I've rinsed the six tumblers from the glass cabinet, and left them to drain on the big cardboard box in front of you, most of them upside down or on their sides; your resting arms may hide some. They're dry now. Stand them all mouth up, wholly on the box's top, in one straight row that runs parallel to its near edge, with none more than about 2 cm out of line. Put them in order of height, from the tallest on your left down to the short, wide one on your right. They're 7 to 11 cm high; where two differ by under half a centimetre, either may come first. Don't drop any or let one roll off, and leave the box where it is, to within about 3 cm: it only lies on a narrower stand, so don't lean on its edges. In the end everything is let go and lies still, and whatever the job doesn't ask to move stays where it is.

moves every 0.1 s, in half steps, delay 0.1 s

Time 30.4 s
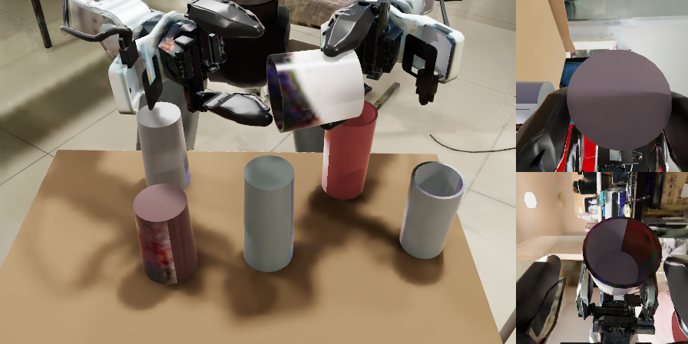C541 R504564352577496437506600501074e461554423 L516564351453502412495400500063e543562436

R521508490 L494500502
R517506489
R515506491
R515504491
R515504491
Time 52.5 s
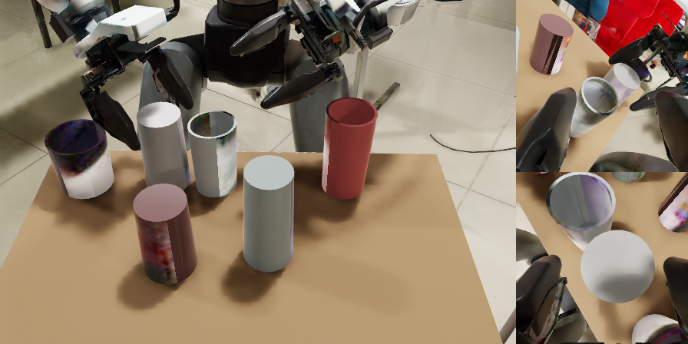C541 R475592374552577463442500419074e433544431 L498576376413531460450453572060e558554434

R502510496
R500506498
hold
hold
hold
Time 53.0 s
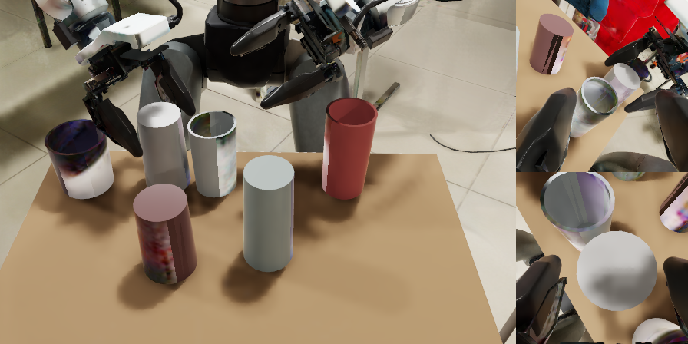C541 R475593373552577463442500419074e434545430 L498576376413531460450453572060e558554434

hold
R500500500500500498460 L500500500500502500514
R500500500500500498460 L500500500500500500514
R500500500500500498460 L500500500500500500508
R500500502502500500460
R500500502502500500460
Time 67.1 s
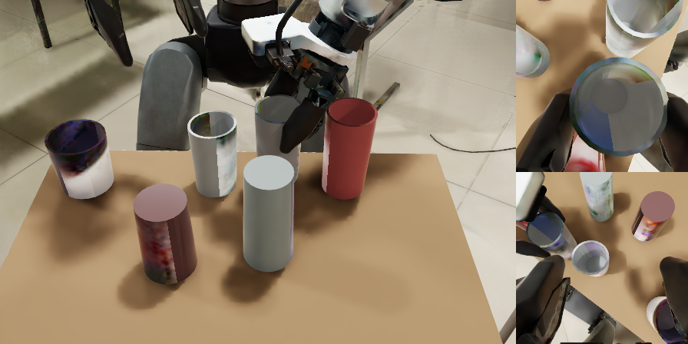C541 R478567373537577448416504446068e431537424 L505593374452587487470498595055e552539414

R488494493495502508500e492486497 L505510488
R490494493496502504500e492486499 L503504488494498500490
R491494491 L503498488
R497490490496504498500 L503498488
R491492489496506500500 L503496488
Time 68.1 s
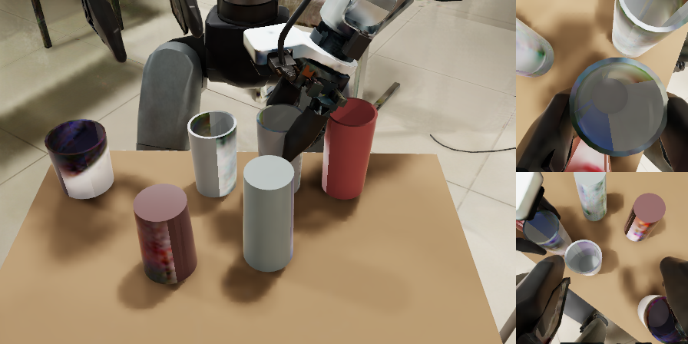C541 R477566372534577446415500447068e431536424 L505594373452587485469500595055e551540414

hold
hold
L500500500500500500514
L500500500500500500510
L500500500500500500508
hold
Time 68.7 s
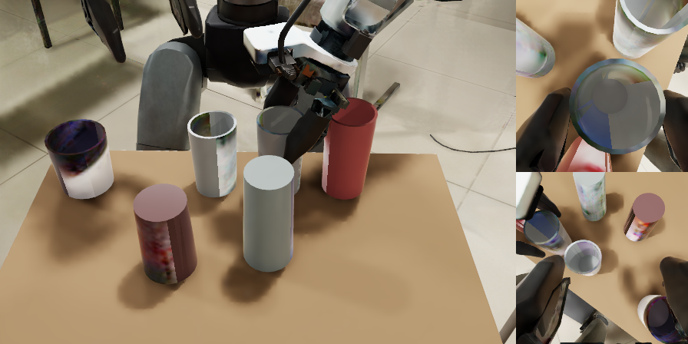C541 R477566372534577446415500447068e431536424 L505594373452586484469500595064e551540414

hold
hold
L504486502
L506474502
L510458505
L508452505
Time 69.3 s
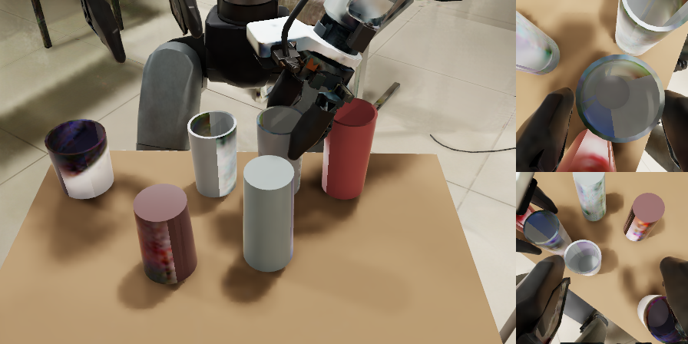C541 R477566372534577446415500447068e432536423 L507590373453587483469502595064e554537414

R519508483 L509444509
R539518465 L509440509
R554528452502498500500 L513444515
R552536448 L515452519
R546534455 L515462519
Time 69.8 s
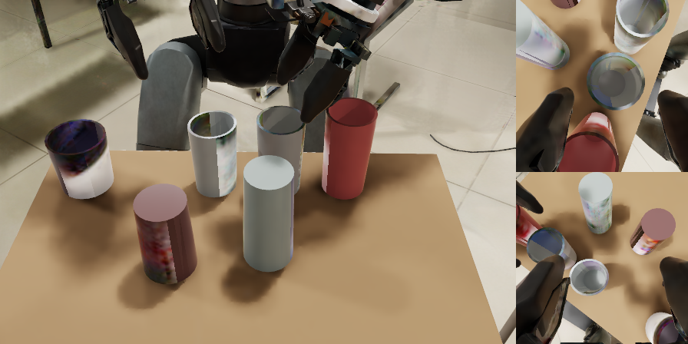C541 R485568365536576446415502447068e438537418 L510579375453587483469502595064e558533415

R546532455 L516480523
R543528457 L516494527
R543526459 L516502527
R530522468 L510502521
R526516476 L509502517
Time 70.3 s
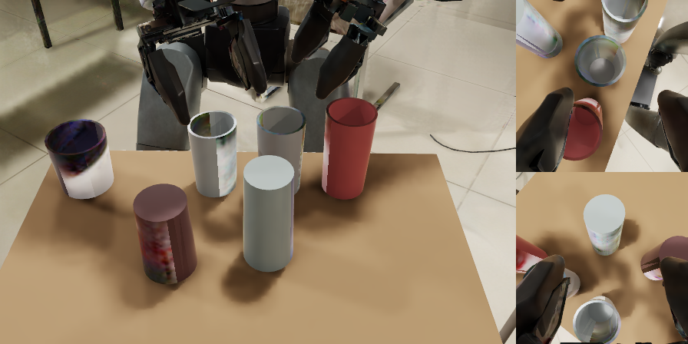C541 R494575356535577447415502448068e447538411 L514577380453587484470501595064e563532418

R524510478 L507504515
R525506482 L509506513
R521506484 L505506510
R519504487 L505504508
R517502487 L504504506
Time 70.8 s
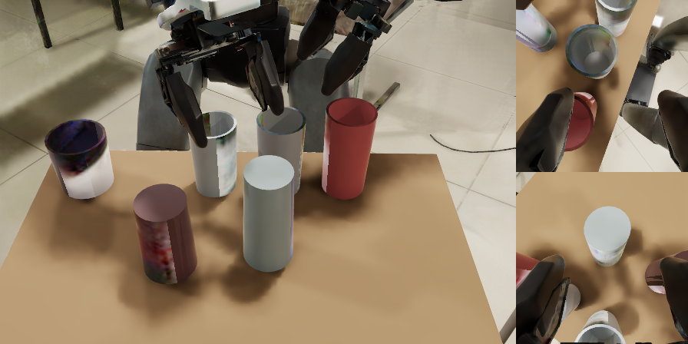C541 R498577353534578447414502448068e452537408 L515578382453587484470501595064e565532420

R517502487 L506504506
R519500487 L505504508
R517500489 L506504506
R512498495 L502502504
R508496497
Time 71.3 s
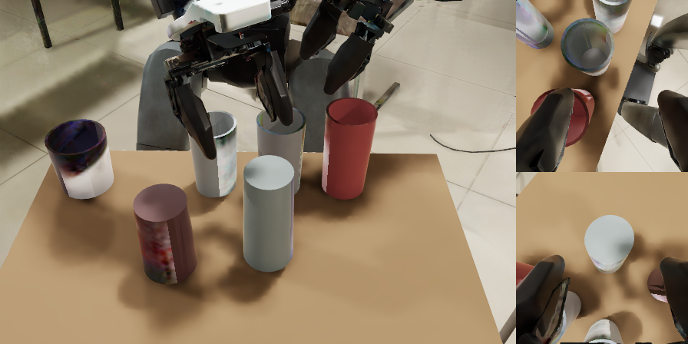C541 R499578351534578447414502449068e455536407 L516579383453587484470501595064e566532421

R510492499
R510494499
R510494499
R508494499
R504496500
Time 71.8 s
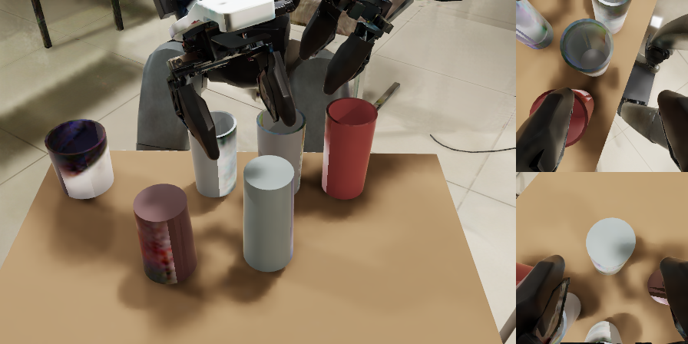C541 R500578350534577446415501447068e456536407 L516579383452587484470501595064e566532421

hold
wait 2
R509516491
R513532483
R509532483
R501530482
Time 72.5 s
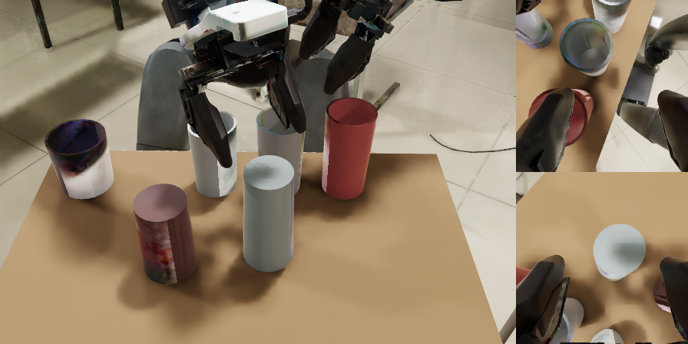C541 R503581349535577447416501446068e459536406 L516579383452587484470501595064e566533421

R503528484
R505528484
R501524486
R499516490
R499514492
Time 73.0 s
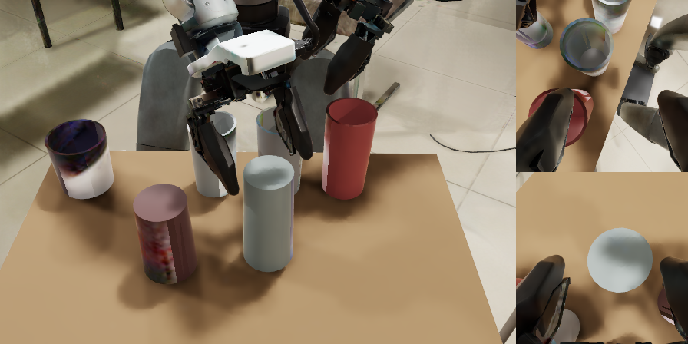C541 R504586346535577446415501447068e463536406 L516579383452587484470501595064e566533421

R499514492
R503516492
R501516490
R499516492
R496512494
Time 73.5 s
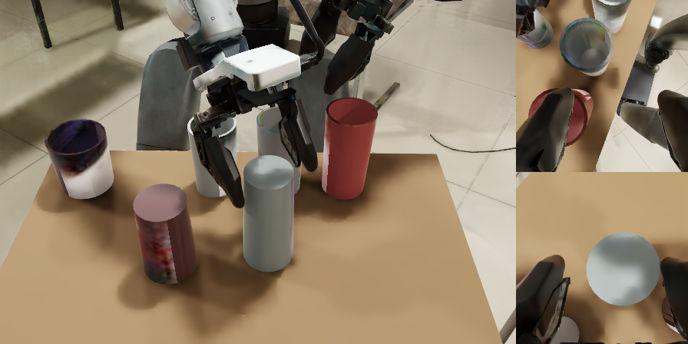C541 R506588345535577446415501447068e467535405 L516579383452587484470501595064e566533421

R494506498
R496502498
hold
hold
hold
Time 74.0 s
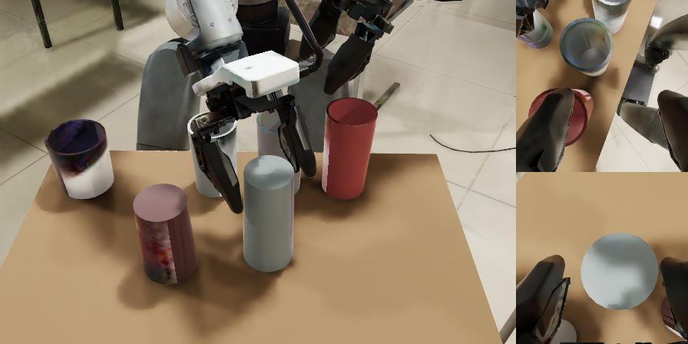C541 R505589344534577446415501447068e468535405 L516579383452587484470501595064e566533421

hold
hold
hold
R500500500498500500460 L500500500500498500509
R500500500498500500460 L500500500500498500509
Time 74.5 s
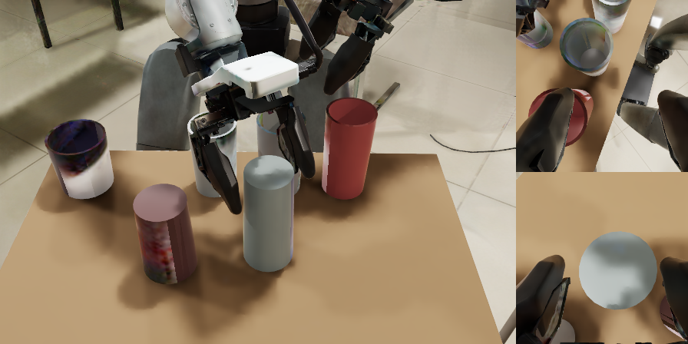C541 R505589344534577446415500447055e468535405 L516579383453587484469501595067e566533421

R500500500498500500460 L500500500500500500506
R500500500500500500460
R500500500500500500460
R498500500500500500460
R498476500 L498496496505492510500
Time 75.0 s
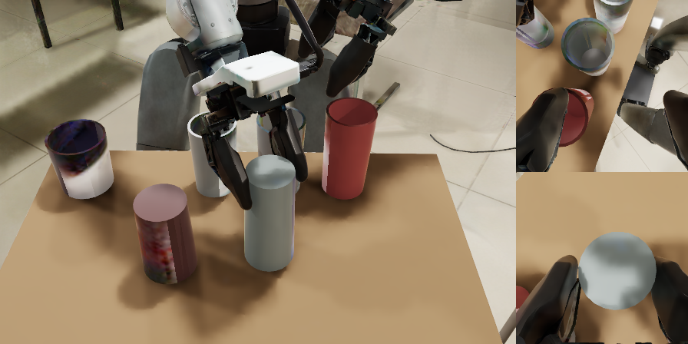C541 R505589344534577446415500447049e467535405 L516579383452586484469501595072e566533421

R500454500 L499490492510482521500
R502446502505504486490 L499484486516476531500
R512452505508506475490 L499482484516474533500
R512456501509508465490 L497480484515474535500
R512464503511508463490 L497480484513474535500
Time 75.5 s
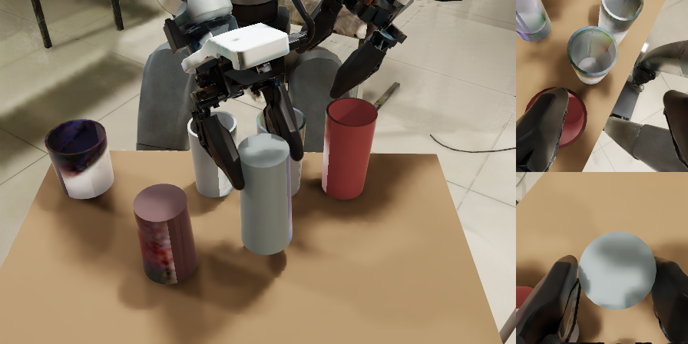C541 R504581344538575446414508450049e462534405 L516577381439578484456484588072e567535423

R510464503511508461490 L497480484514474533500
R512464501511508461490 L497480484514474533500
R510462501511510461490 L497480482514472533500
R510462501511510461490 L495480482515474535500
R508460501511510459490 L495480482515474535500
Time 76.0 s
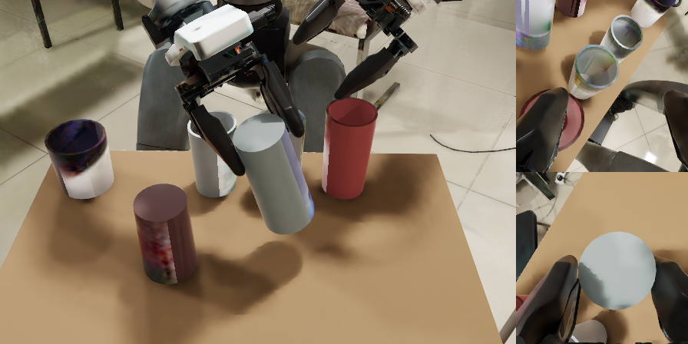C541 R504576344552568449415532458049e458535406 L516574378426564479446463576072e568539426

R510458501511508459490 L495482482515474535500
R508458501509508459490 L495484482513474535500
R508458501509508459490 L498484480513474535500
R506458500509508459490 L498484480513474535500
R506456500509510459490 L498484480515474535500
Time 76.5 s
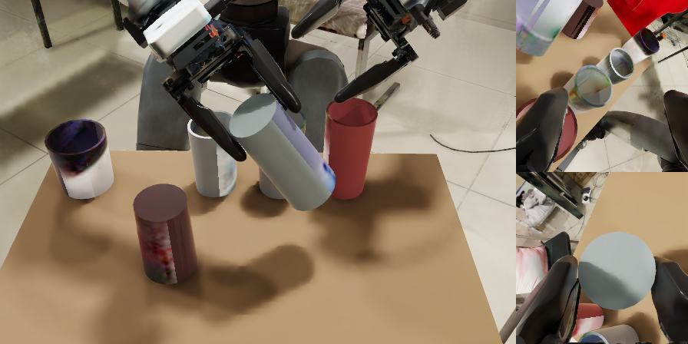C541 R504570345565556449425558468049e454538408 L516571374417546469445440558072e566543429

R504456502509510459490 L498484480515474535500
R502454502509508459490 L498486480515474535500
R496456504509508459490 L497488482515474535500
R493460508509508459490 L497488482513474535500
R491466513507510458490 L500488480513474535500
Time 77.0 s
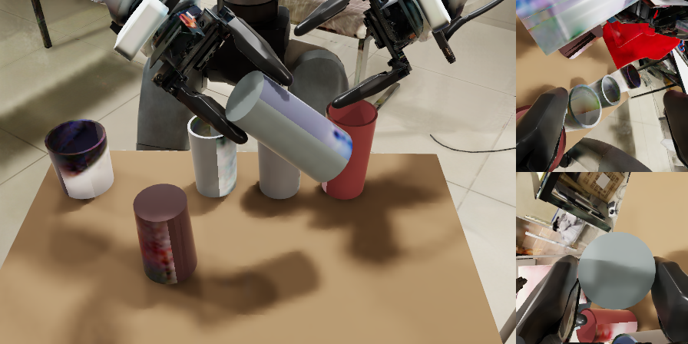C541 R502566346573544448438576478049e452541411 L516570371415531458451423541072e564547431

R489466513507510458490 L500488480513474535500
R487468511507510458490 L500488480515476535500
R485468509505510458490 L500488480515476535500
R485472511505508458490 L500490480515476535500
R485474513505508456490 L499490482515474535500
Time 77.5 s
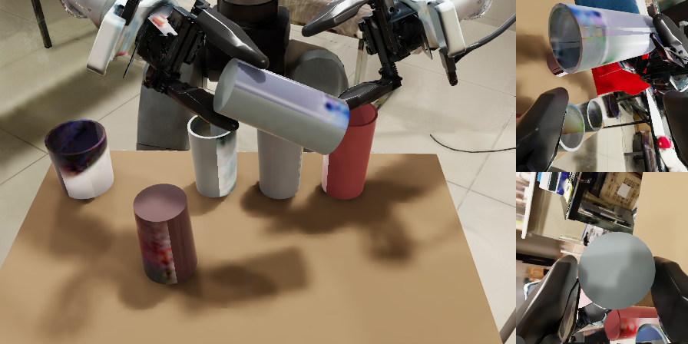C541 R498565350578528445460591489049e449546417 L516569366419515443467408522072e560553433

R487476513507510456490e506526527 L499490482515474535500
R485482513507510456490e510528529 L499488482513476535500
R489480507502506470490 L499490488508484523500
R486488505502506476490 L499490492508486521500e473520510
R489498507504506476490 L498490496510486521500e469522514
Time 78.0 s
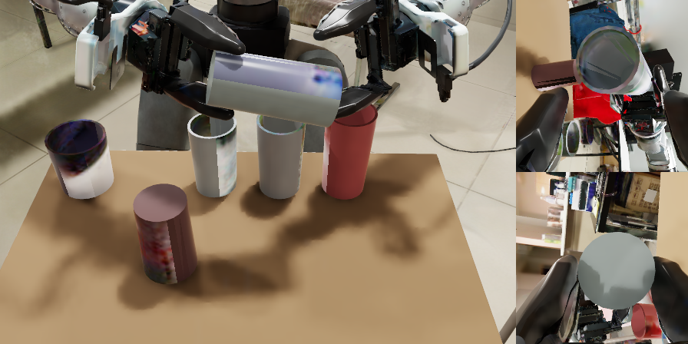C541 R496564352580514441479598495049e450550422 L517568362427507431481402510072e556557436

R491500507506506474490 L496488498508488523500
R492498505506506472490 L500490502507486519500
R492500503506506470490 L495488510508488523500
R492504503506508470490 L493484514508486525500
R494500502504506478490 L493484508503492516500e471516518
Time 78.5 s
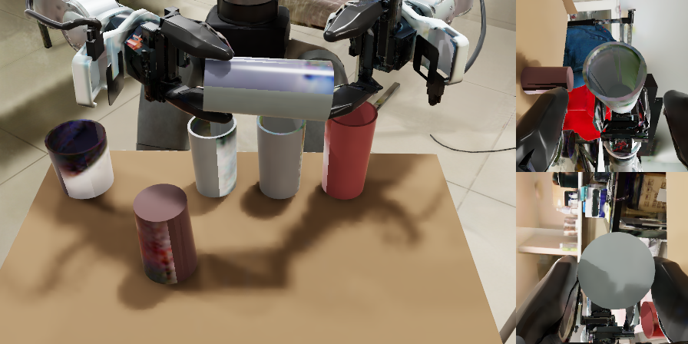C541 R495566353579505438494600500049e450552423 L518567363436502423497400500072e551561439

R496494502501504486490 L490486505499498508500e477510506
R498490500499502492490 L490494503
R498490500499500492490 L490496505
R500490500499500492490 L486496505
R500492500500500494490 L486496505
